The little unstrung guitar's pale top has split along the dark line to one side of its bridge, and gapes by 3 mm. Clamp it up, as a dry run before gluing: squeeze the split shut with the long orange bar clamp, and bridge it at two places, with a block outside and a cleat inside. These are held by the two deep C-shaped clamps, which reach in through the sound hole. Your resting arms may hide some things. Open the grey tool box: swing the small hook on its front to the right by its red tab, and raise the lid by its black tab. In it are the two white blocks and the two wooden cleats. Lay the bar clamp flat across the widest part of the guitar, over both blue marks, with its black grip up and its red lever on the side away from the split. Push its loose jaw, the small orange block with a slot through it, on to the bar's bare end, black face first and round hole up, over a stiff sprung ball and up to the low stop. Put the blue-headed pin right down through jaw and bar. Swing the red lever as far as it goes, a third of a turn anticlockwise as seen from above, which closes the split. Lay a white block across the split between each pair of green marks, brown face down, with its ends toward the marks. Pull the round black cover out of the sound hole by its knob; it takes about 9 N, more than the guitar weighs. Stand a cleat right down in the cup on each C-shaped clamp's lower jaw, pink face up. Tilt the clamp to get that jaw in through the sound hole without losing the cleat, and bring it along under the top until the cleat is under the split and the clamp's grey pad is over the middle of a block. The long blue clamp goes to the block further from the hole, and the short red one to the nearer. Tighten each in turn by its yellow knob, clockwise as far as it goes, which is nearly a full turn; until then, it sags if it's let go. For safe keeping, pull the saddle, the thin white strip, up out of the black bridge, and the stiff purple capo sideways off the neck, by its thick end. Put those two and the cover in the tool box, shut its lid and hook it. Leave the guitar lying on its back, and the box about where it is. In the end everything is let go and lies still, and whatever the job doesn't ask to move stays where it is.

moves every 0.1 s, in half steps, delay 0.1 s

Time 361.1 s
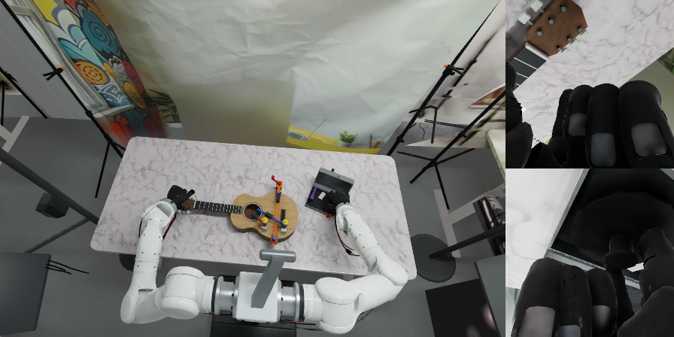C560 R607845395453586521456499410032e620761286 L419811381511599498513500599056e403779266

hold
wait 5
R500476500500500500533
R500452500500500500533
R496430506502498500515
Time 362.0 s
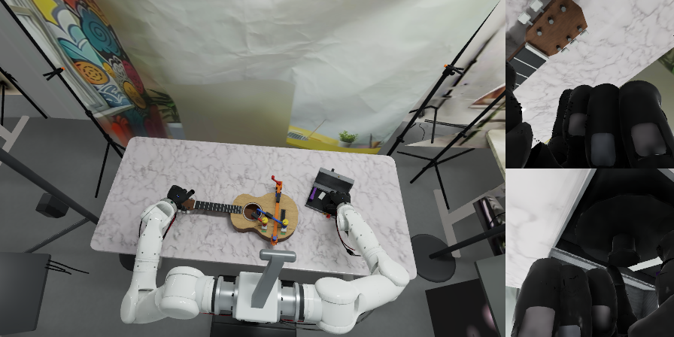C560 R608843395454586521456498410056e621759286 L419811381511599498513500599056e403779266

R493424509
R495410510
R495396510500500500500
R498394524498500498500
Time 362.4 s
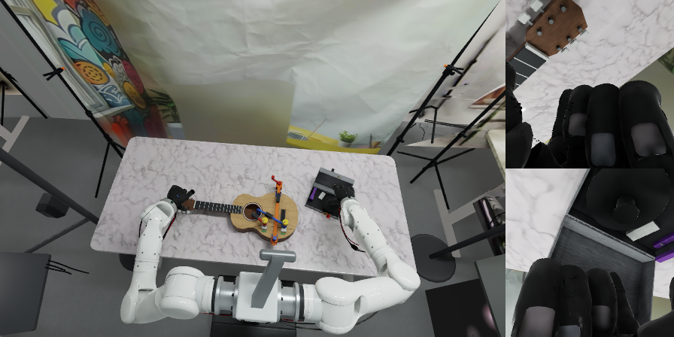C560 R608827395454587520456498410065e625752284 L419811381511599498513500599056e403779266

R496402534498498498500
R502434554496496494500
R507464568493496492500
R508482562494500494500
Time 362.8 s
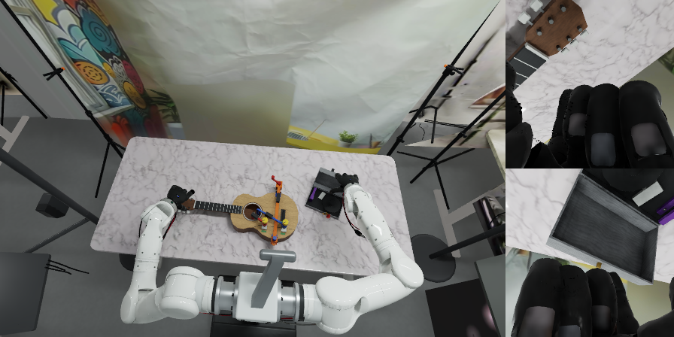C560 R609811402457588517457497410065e626748287 L419811381511599498513500599056e403779266

R516494559491500493500
R515500567491498491500
R513502573491500491500
R515500543494502494500
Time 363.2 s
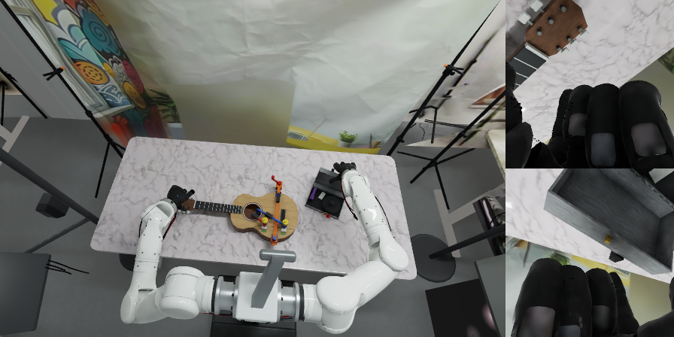C560 R609810417462592510459493409065e617750302 L419811381511599498513500599056e403779266

R512528523496502496500
R511558521
R499558520496498498500
R506548506
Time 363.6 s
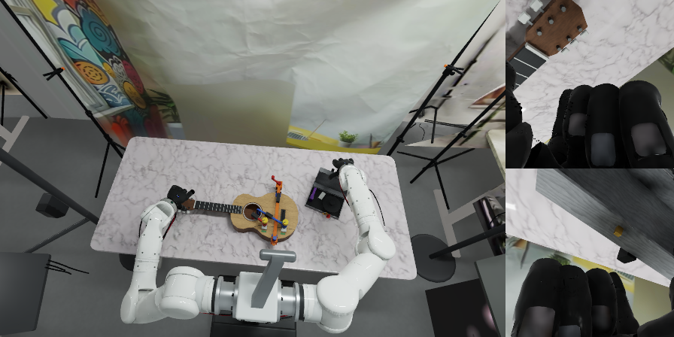C560 R610815424464593509459493409065e610751310 L419811381511599498513500599056e403779266

R506542498498502500500
R495520482492500503500
R488496473486500505500
R482476471484500507500
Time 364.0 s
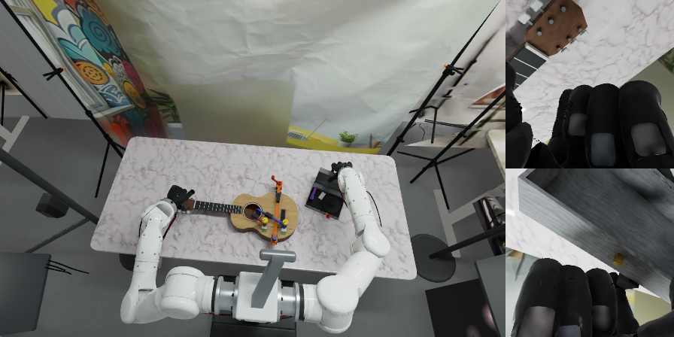C560 R611822422464593504458488410065e607753312 L419811381511599498513500599056e403779266

R480470469483498509500
R478468467481498509500
R480468467481498509500
R478468467479498511500
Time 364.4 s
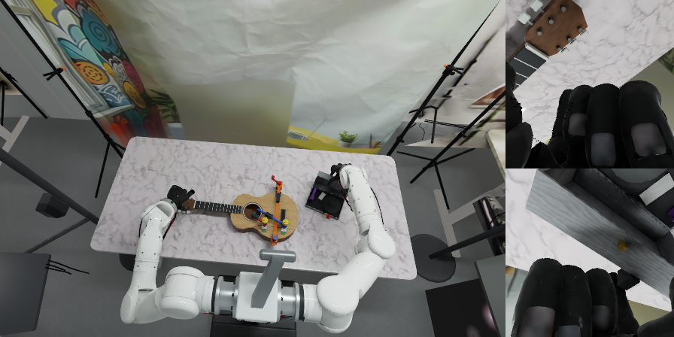C560 R608817415458590491459473413065e610750311 L419811381511599498513500599056e403779266

R482470467477498512500
R486478477483498509500
R491486489490500507500
R491492491492500505500
